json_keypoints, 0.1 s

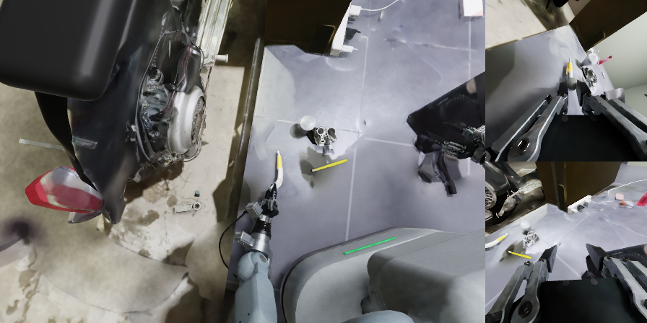R 301 -325 391, 78 22 -59, 28 -96 1, 59. L 296 193 210, 78 -52 -35, -8 -63 77, 14. Camera 227 324 1284, 17 -5 -98, -30 -96 0
{"right": {"points": [208.1, -351.6, 461.6, 290.1, -286.9, 390.6, 312.6, -362.5, 391.5]}, "left": {"points": [202.0, 255.4, 251.3, 294.2, 181.9, 223.0, 296.9, 203.4, 196.6]}}

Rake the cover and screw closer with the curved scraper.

{"right": {"points": [208.1, -351.5, 461.7, 290.0, -286.3, 390.8, 312.8, -363.1, 391.7]}, "left": {"points": [202.5, 254.0, 246.9, 295.1, 184.7, 213.6, 296.8, 197.6, 197.7]}}
